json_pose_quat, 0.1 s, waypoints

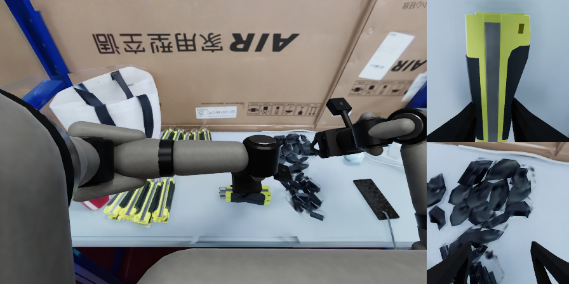R 476 -254 117, 56 13 -82, 20 -98 -2, 60. L 378 -25 34, 1 0 -100, -100 0 -1, 32. Base. Camera 66 60 550, 70 -1 -72, 0 -100 1
{"right": {"position": [0.476, -0.254, 0.117], "rotation": [0.038, -0.949, -0.091, -0.300], "gripper": 0.060}, "left": {"position": [0.378, -0.025, 0.034], "rotation": [0.002, -0.707, 0.707, -0.002], "gripper": 0.032}, "base": [0.000, 0.000, 0.000]}

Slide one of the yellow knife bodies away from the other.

{"right": {"position": [0.476, -0.253, 0.117], "rotation": [0.045, -0.947, -0.094, -0.303], "gripper": 0.059}, "left": {"position": [0.378, -0.025, 0.036], "rotation": [0.001, -0.706, 0.708, 0.004], "gripper": 0.000}}
